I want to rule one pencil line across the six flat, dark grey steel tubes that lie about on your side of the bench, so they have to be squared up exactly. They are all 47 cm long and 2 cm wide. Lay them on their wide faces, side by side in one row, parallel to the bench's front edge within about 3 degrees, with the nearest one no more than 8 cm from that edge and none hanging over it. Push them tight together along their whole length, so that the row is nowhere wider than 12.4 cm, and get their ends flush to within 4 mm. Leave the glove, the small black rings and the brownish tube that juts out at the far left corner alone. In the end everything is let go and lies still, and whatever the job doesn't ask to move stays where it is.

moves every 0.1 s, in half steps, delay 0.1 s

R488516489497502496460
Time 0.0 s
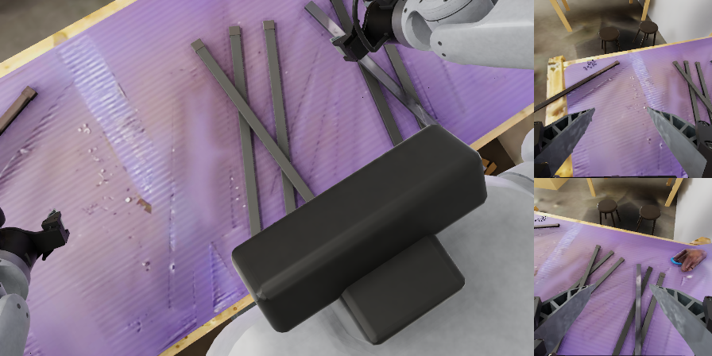C579 R529729359458582539569501573082e608626306 L406730281486583554596499527083e419629184

R476532476496504495460
R447556455490508493471
R434574441488510489491
R415580429484510492500
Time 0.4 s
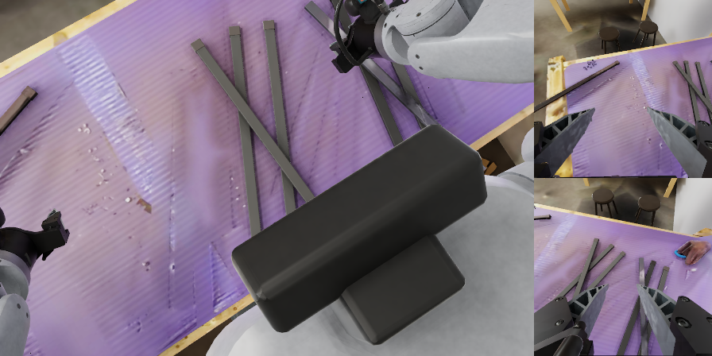C579 R524737354466586538572498569042e604634305 L406730281486583554596499527083e419629184

R415584429484510492500
R414584431484512492500
R415584429482512491500
R415580429484510492500
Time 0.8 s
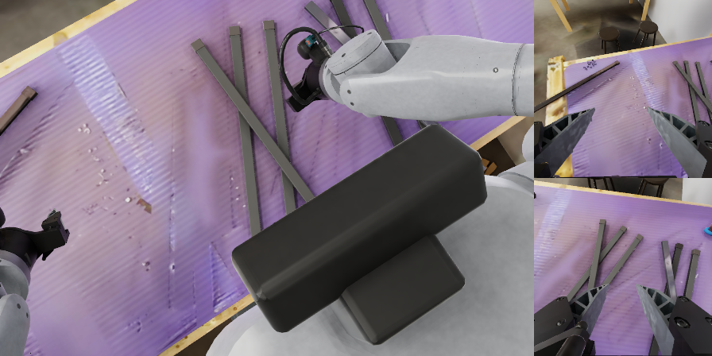C579 R511754341476592531577499563041e588650301 L406730281486583554596499527083e419629184

R418578433485510490500
R433564443486508493500
R442548455488506496500
R465528473495504497500
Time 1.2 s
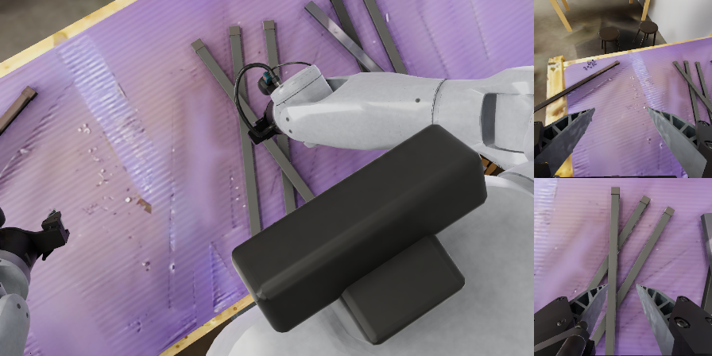C579 R499768331483596524581500558041e571660296 L406730281486583554596499527083e419629184

R475514483
R488506494
R495502497
R496500500
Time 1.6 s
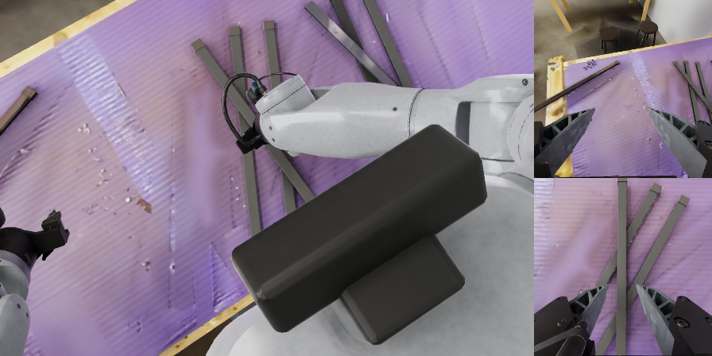C579 R495772327485597521582500557041e564662295 L406730281486583554596499527083e419629184

R496498500
R496498500
R496498500
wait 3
R498512499
R498524499
R499538497
R498544499
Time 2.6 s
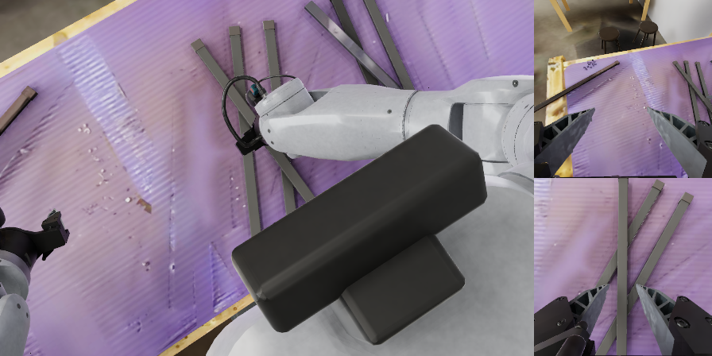C579 R495775327485596522582500557041e562662294 L406730281486583554596499527083e419629184

R498540499
R498532499
R498520499
R498514499
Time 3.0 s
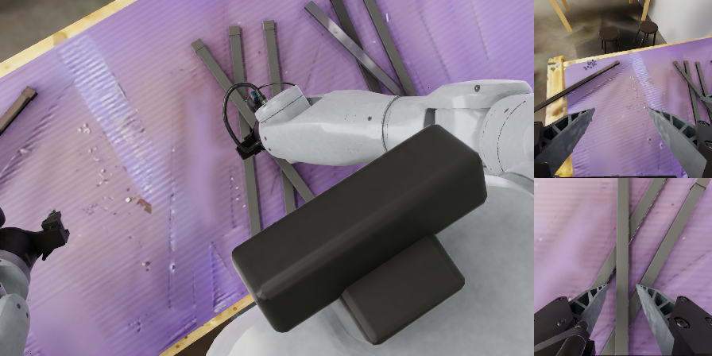C579 R494782327485596522582500557041e555663294 L406730281486583554596499527083e419629184

R500506500498502499460
R500502500498502499460
R500500500500502500473
R500500500500500500481
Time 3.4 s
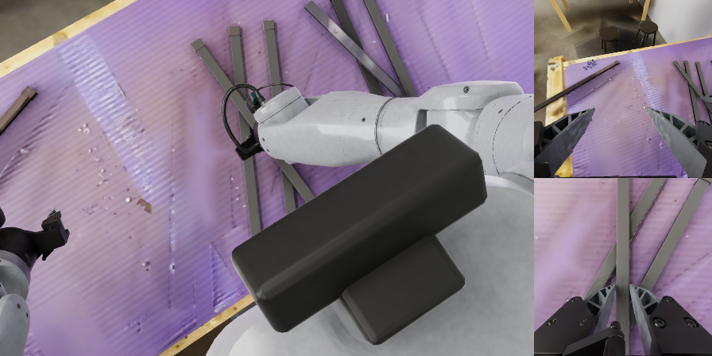C579 R494783327485597521582500557020e553663293 L406730281486583554596499527083e419629184

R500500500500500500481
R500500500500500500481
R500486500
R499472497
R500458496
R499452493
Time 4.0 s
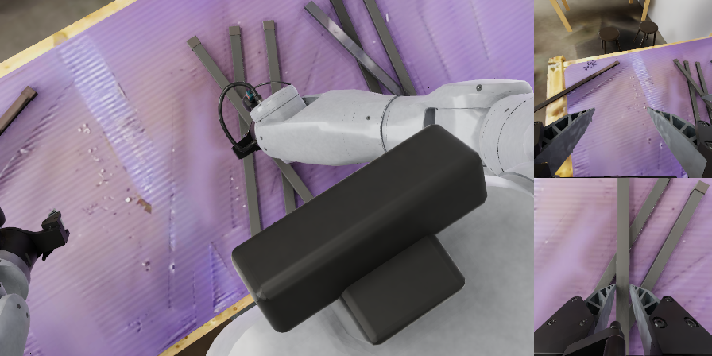C579 R493779327485596522582500557020e556662294 L406730281486583554596499527083e419629184

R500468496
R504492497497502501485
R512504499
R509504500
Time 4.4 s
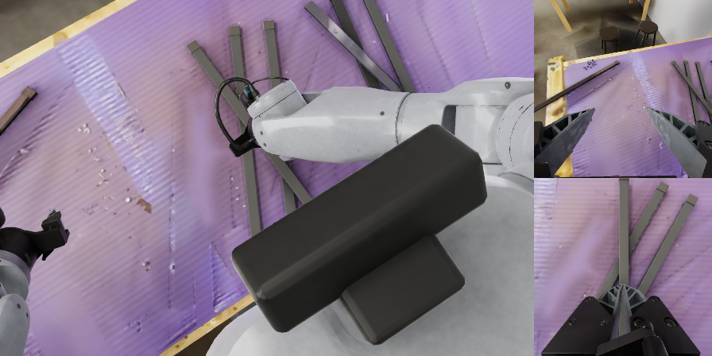C579 R492774326485596522582500557000e560662294 L406730281486583554596499527083e419629184

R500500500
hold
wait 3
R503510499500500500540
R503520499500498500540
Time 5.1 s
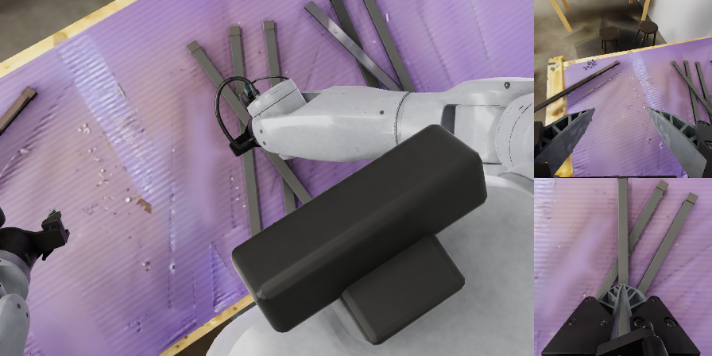C579 R492774326485597521583500556005e560662294 L406730281486583554596499527083e419629184

R503532499500498500530
R502538501502498501510
R500532500
R499526497
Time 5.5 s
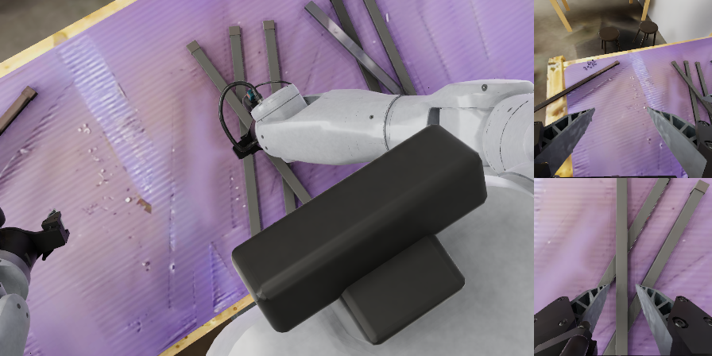C579 R493780326485597521582501557039e556663294 L406730281486583554596499527083e419629184

R497516501
R498512499
R497504501500500500461
R498502499500500500461
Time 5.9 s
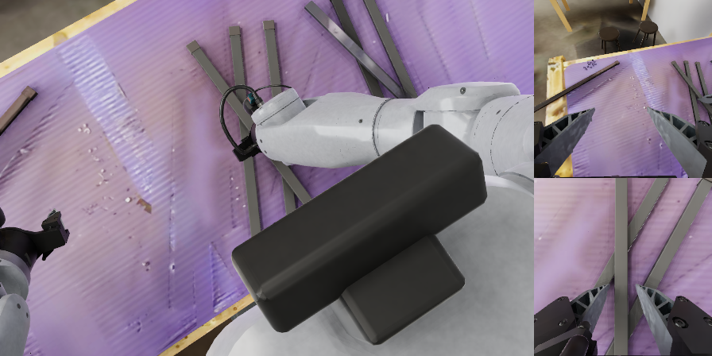C579 R493783326485597521582500557033e552663293 L406730281486583554596499527083e419629184

R500500500500500500475
R500500500500500500482
R500500500500500500481
R500500500500500500481
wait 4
R500492500
R500482500
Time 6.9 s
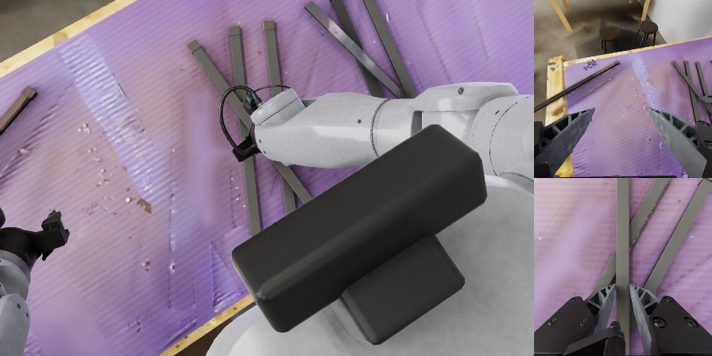C579 R493783326485597521582500557020e552663293 L406730281486583554596499527083e419629184

R523474512
R547470522500502500490
R577482538501506498490
R592496545501506498490
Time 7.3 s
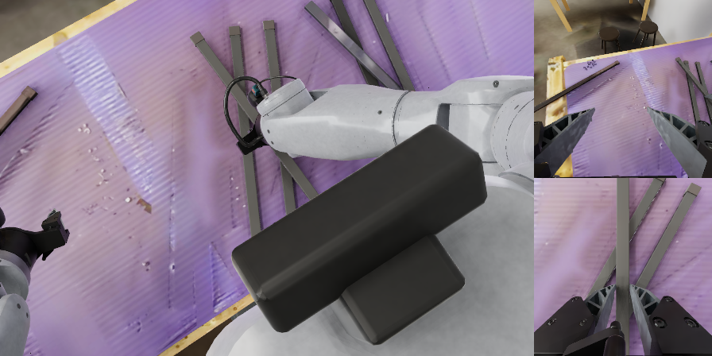C579 R496778329484596521583501556020e560662295 L406730281486583554596499527083e419629184

R603502549501508498490
R602502550501508498490
R600502551501508498490
R598500550501508498490
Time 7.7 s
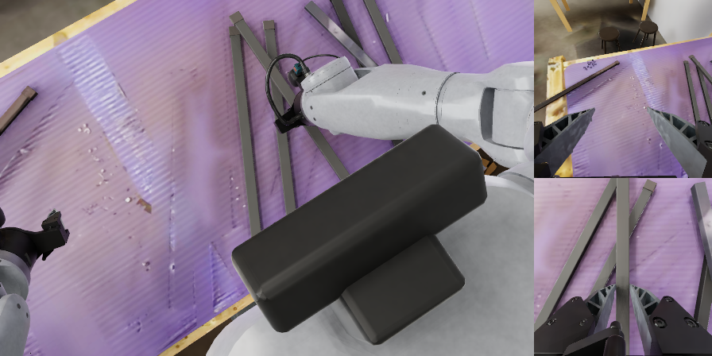C579 R514778338486597522585501552020e571659298 L406730281486583554596499527083e419629184

R591506547501506498490
R585512544501506498490
R557522529
R530530520
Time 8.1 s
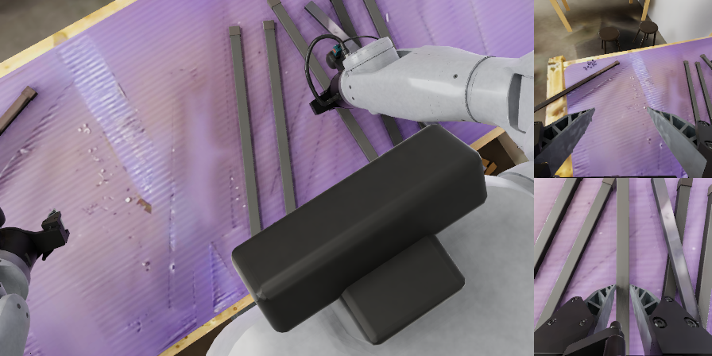C579 R530780346487597522588501548020e576657300 L406730281486583554596499527083e419629184

R504526505
R496518500
R495512502
R497512501
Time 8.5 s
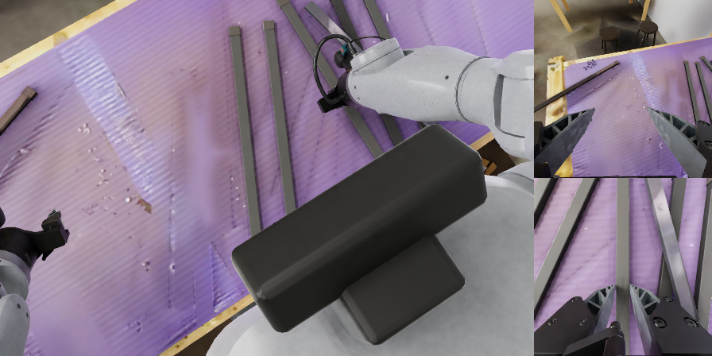C579 R532784347487597522588500548020e572658300 L406730281486583554596499527083e419629184

R497508501
R497506501
R498502504500500500514
R497500501500500500509
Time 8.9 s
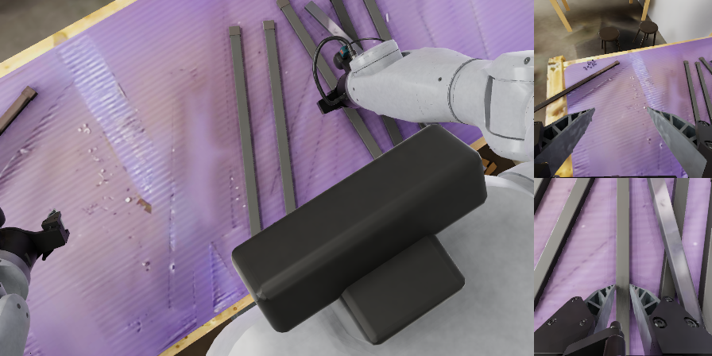C579 R532786347488597523588500548020e569658300 L406730281486583554596499527083e419629184

R497500501500498500508
hold
hold
hold
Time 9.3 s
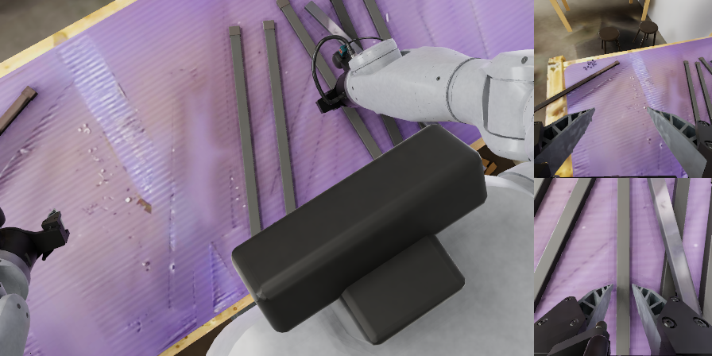C579 R532786348487597523588500548029e569658300 L406730281486583554596499527083e419629184

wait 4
R500484500
R500470500
R496442494502506501500
R493422487500510500500
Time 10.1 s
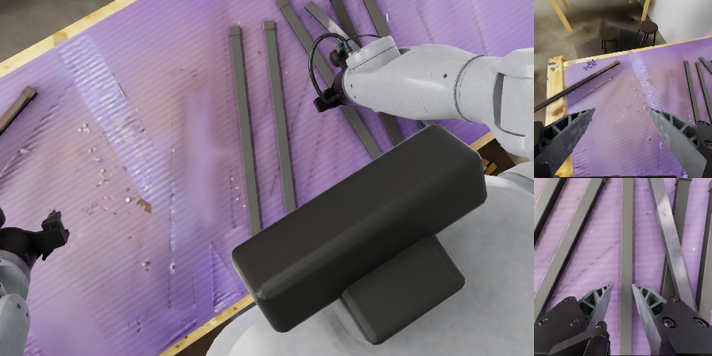C579 R530781347487597523588500548029e573657300 L406730281486583554596499527083e419629184

R452446462499522502511
R422480446500534500512
R392504422498538504507
R388506425497538505500
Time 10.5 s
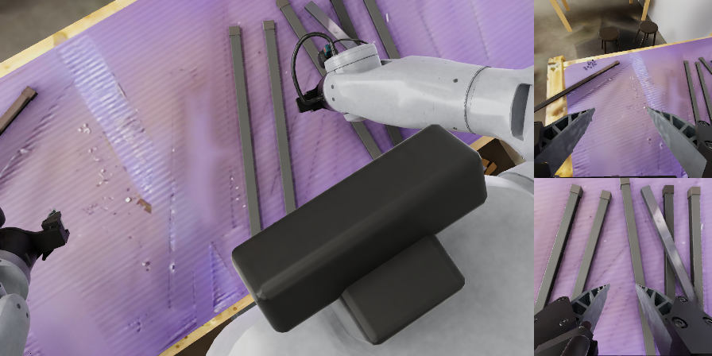C579 R521773341493596526595498531039e577658296 L406730281486583554596499527083e419629184

R411508436498530504500
R429506450498524504500
R458504467497516501500
R476502481497508501500
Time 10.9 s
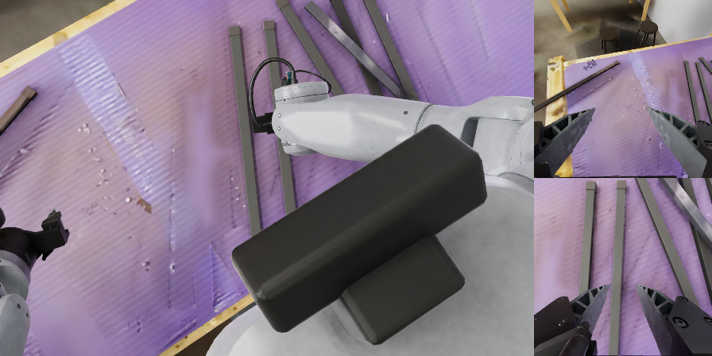C579 R506774331497596527599500513040e565664289 L406730281486583554596499527083e419629184

R491500495
hold
hold
hold
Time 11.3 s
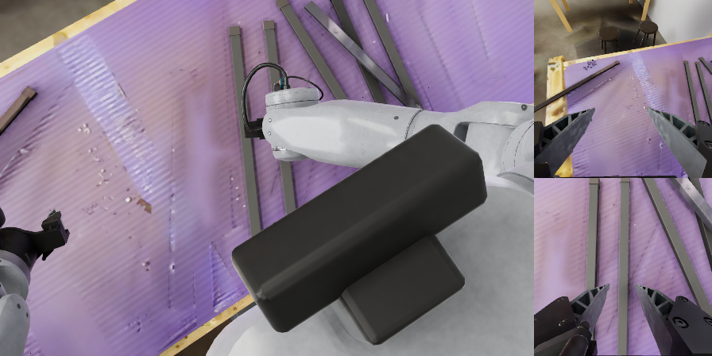C579 R503774329497597526599500510040e562664287 L406730281486583554596499527083e419629184

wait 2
R502514501
R500526500
R501538498
R496546498
R499542497
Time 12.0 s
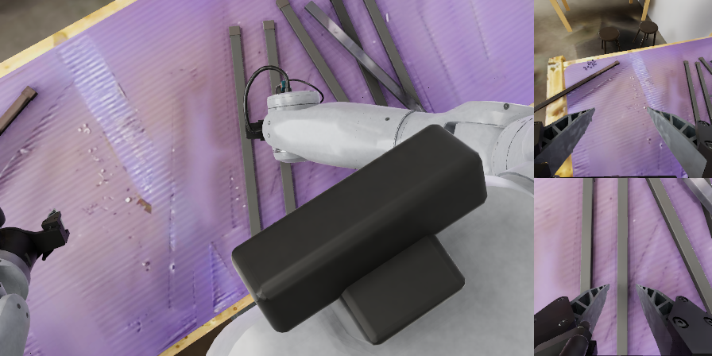C579 R503780329497597526600501509040e558664288 L406730281486583554596499527083e419629184

R496532498
R498520499
R497512501
R497506501500500500461
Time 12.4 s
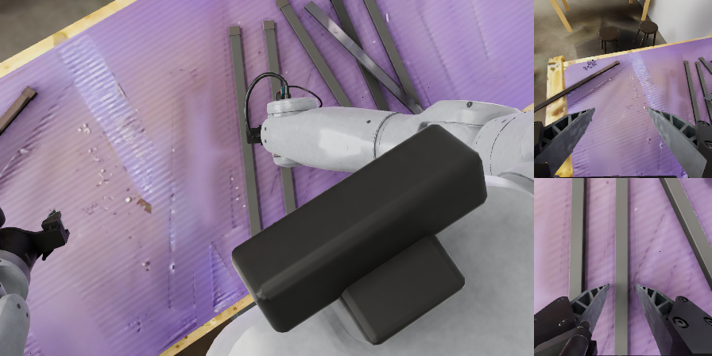C579 R504786329497597525600500509040e551664288 L406730281486583554596499527083e419629184

R498502499500500500461
R498500499502498501475
R498500499500498500482
R501500498500498500481
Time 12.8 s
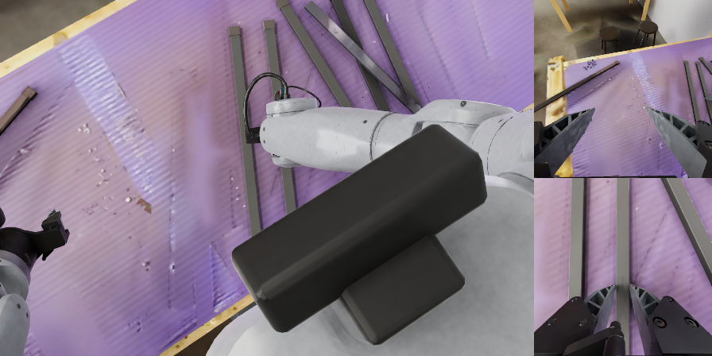C579 R503786329497597526600501509020e550664288 L406730281486583554596499527083e419629184

R501500498500500500481
R501484498
R504468497
R500452496
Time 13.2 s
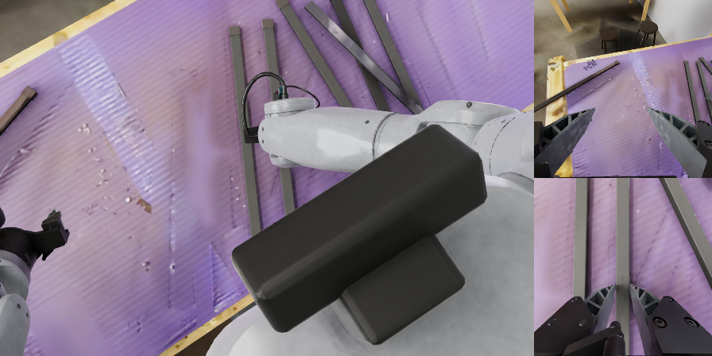C579 R502784329497597526600500509020e552664288 L406730281486583554596499527083e419629184

R498444495
R498464495
R502490496
R508502497
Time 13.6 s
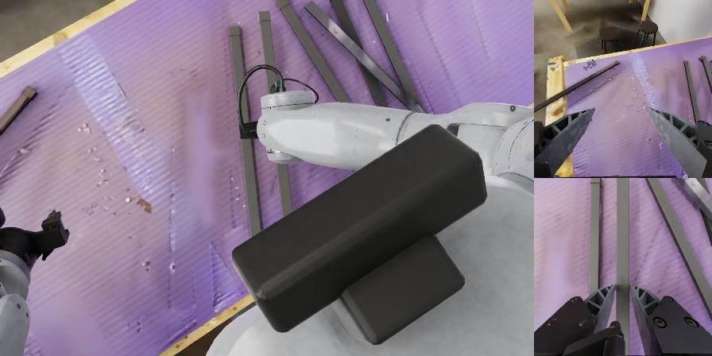C579 R501775328497596526600501509020e560665287 L406730281486583554596499527083e419629184

R505502498
R505502498
R505502498
R505502498
R505502498
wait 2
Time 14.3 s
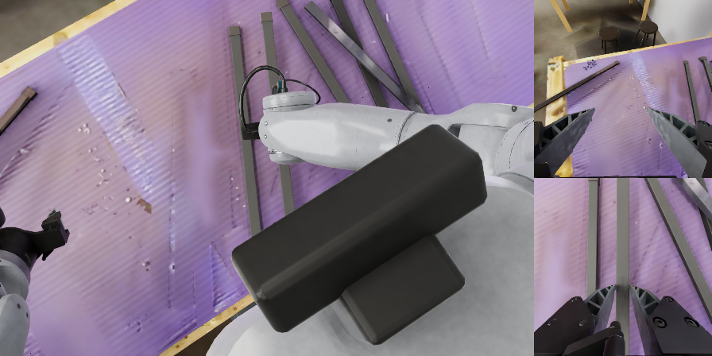C579 R502776328497597526600501509020e561664287 L406730281486583554596499527083e419629184

hold
hold
R498500490500490500490 L504506500498506499460
R498500481500480500490 L508512497496512500460
R502500465501464498490 L513524496491520500460
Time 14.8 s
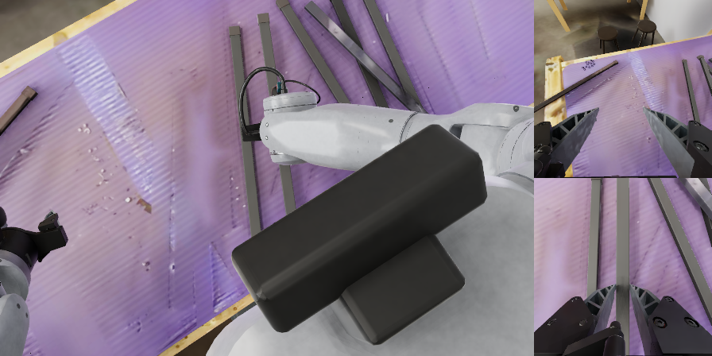C579 R501776327496597525599501514020e562664287 L407731281488583554597499525060e419630184

R505500455501454498490 L518532496487528498460
R504502448500450500490 L520534497487530498462
R506502449501448498490 L517532498489530499478
R507500447501448498490 L520534497488530501500
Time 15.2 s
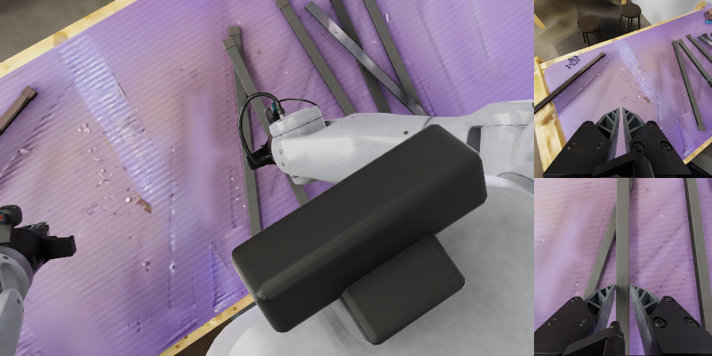C579 R501776318488597523590501544020e568663288 L411737280499588548600499505002e418632188

R506500449500448500490 L517534498487530503500
R505500451500448500490 L521534499488532501500
R503500454503448499490 L521534499487532503500
R501498454503448499490 L520534497487532503500
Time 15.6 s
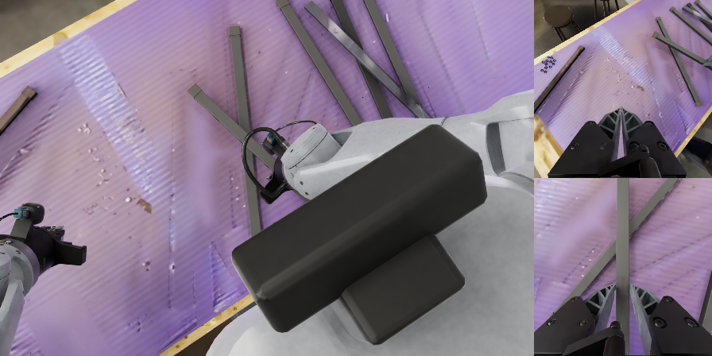C579 R502776306480597517567501574020e573661292 L415744278508592539598499482000e418635194

R501498454500448500490 L521534498487532503500
R501500455500448500490 L519534498488530505500
R501500455503448499490 L522534500488530505500
R500502453502448501490 L523534498488532505500
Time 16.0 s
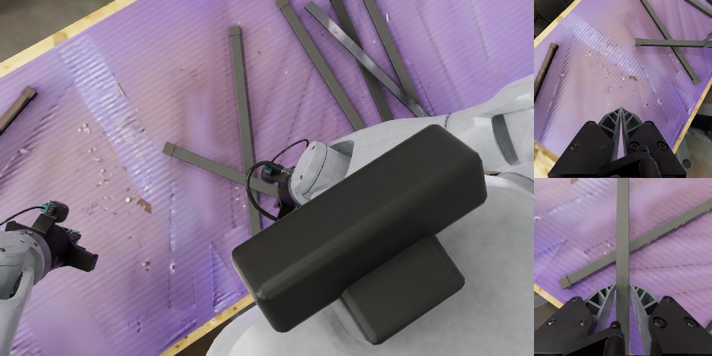C579 R502776296476597508535501593020e574659296 L420751277513595528592499460000e418638201

R500502453502448501490 L521534499490532506500
R500504457503448499490 L521534499492532507500
R499504454500448500490 L521534498490532506500
R495506453500448500490 L522534496489532508500
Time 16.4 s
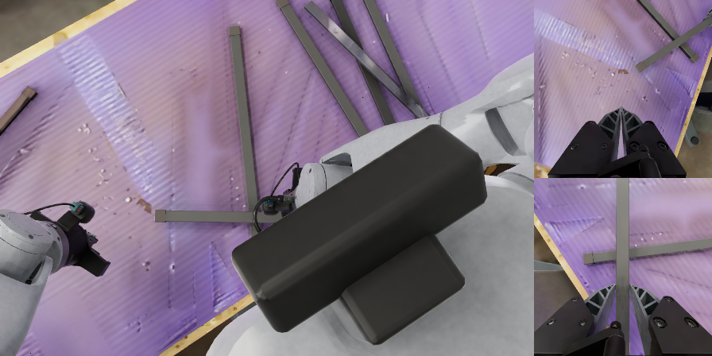C579 R503777286475597501504500600020e572658300 L423758276514597519582500442000e418641208

R493508452502448501490 L521534498491532509500
R492510453501450503490 L523532498493530510500
R492510453501452503490 L521532498493530510500
R491510464502460501490 L520526497495524506500
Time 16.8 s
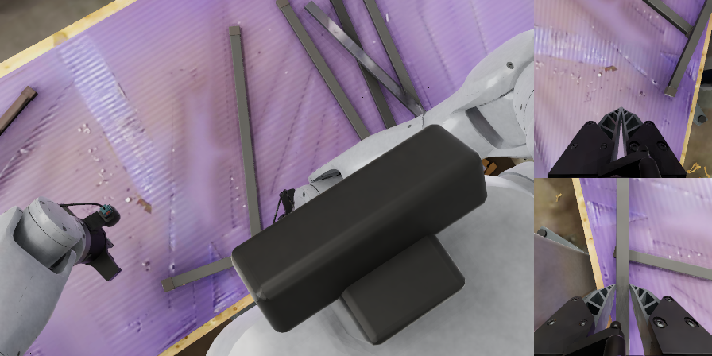C579 R504779275477597490464501593020e566658303 L428765275510599509564501424000e420645216

R489508469499468502490 L514520498495518504500
R489504483501480503490 L507512499496512503500
R492502494502490501490 L504506500499506502500
R492500498 L500502500
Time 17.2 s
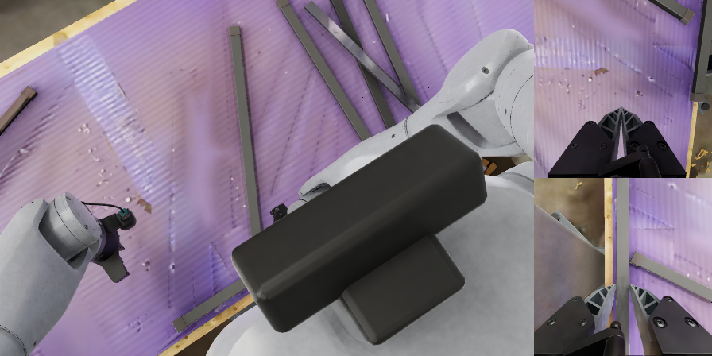C579 R504781269479597486447501585020e561658303 L430769275508600505555500417000e422646220

R495500502
R495498502
R496498500
R496500500
R496500503
R496500503
R496498500
R496498500
R496500500
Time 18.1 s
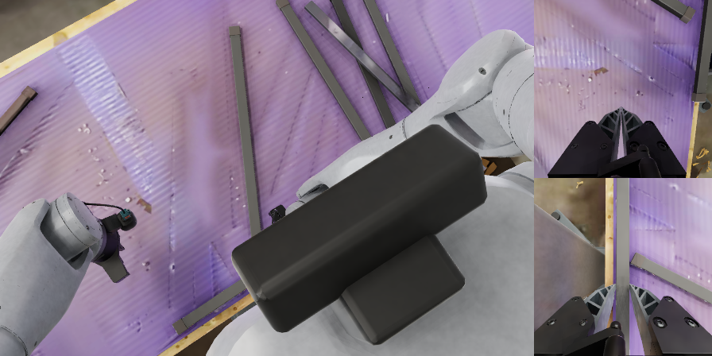C579 R503781269479597486446501584020e560658303 L430769275507600505555500416000e422646220

R496500503
hold
R496500500
R496500500
R494504499
R491510495
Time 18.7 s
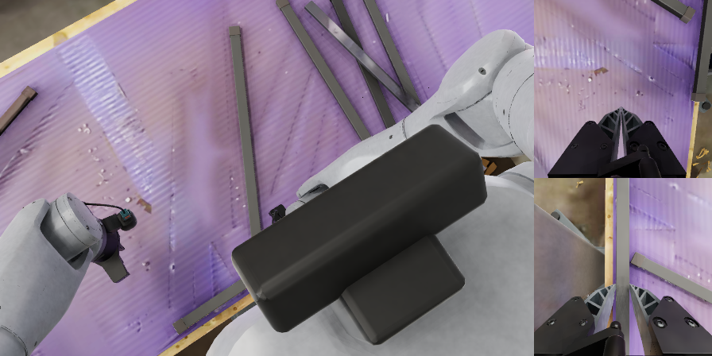C579 R503781269479597486446501584020e560658303 L430769275507600505555500416000e422646220

R488516492
R490520488
R494518490
R496516491
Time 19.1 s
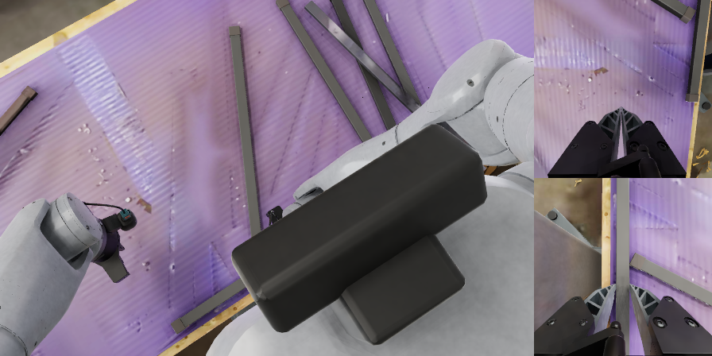C579 R502784269479597486446500584020e558659301 L430769275507600505555500416000e422646220

R496510494
R496506495
R496502495499498502514
R497500496499498502506
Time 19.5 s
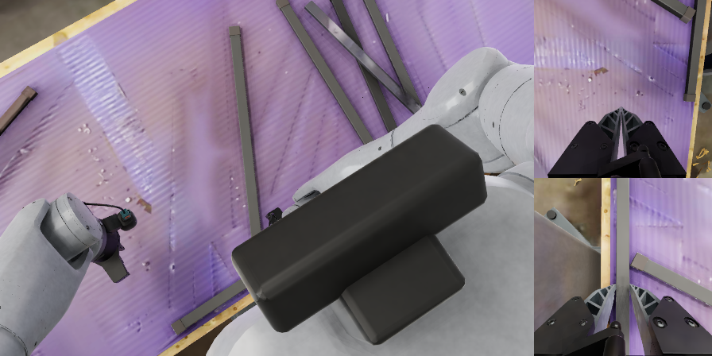C579 R502786269479597486446500584020e556660299 L430769275507600505555500416000e422646220

R497500496
hold
hold
hold
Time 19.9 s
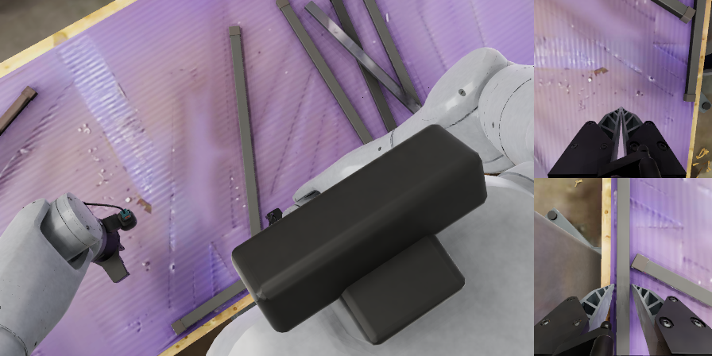C579 R502786268478597486446500584026e557660300 L430769275507600505555500416000e422646220

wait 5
R500484500
R500468500
R499442515500512500500
R496422529500524500500
R488442554498548499508
